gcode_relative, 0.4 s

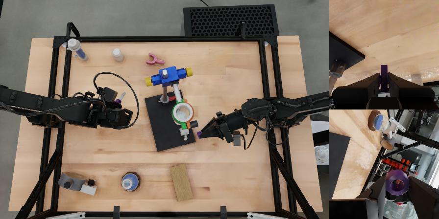R -77 -125 186, -35 89 -29, -43 13 89, 23. L 42 181 117, 44 -25 -86, 44 90 -4, 10. Camera -160 -3 949, 21 1 -98, 0 -100 -1

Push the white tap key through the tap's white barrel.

T1 G91 G1 X6.4 Y7.8 Z20.6 A12.5 B-9.7 C-1.5 S0.0
T2 G91 G1 X-12.4 Y-16.4 Z11.2 A0.1 B-1.5 C-7.6 S0.0
